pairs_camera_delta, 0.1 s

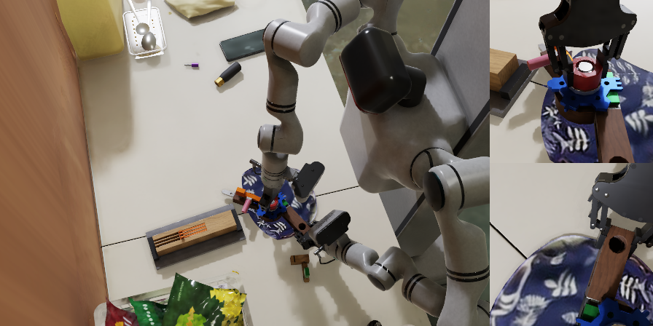R 66 97 1434, 0 46 89, -52 76 -39, 36. L 152 172 1443, -45 -16 88, 77 -56 29, 29. Camera 1385, 0 -45 -89

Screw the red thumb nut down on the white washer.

R: rotation rx=+0.0 ry=+0.1 rz=+0.1 grip=+12 | L: position x=+0 y=+0 z=+0 rotation rx=+0.1 ry=-0.1 rz=+0.0 grip=+13
